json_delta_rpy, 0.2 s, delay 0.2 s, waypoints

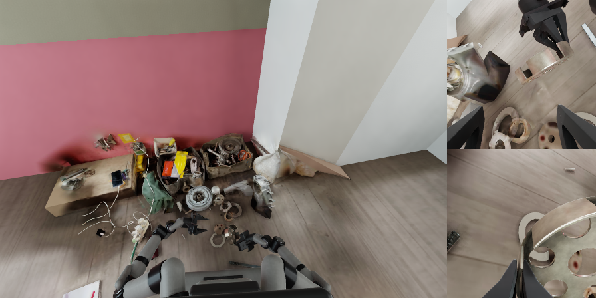R 325 -91 140, 6 78 -62, 85 28 44, 4. L 391 75 274, -2 -94 -35, -76 24 -60, 57. Camera -98 11 1354, 71 -5 -71, -7 -100 0

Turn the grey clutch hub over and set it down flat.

{"right": {"position": {"x": 2.0, "y": -16.3, "z": -11.5}, "rotation": {"roll": -9.6, "pitch": 1.0, "yaw": -1.1}, "grip": 0.00}, "left": {"position": {"x": 1.1, "y": 13.3, "z": 2.0}, "rotation": {"roll": 6.6, "pitch": -0.1, "yaw": 0.4}}}
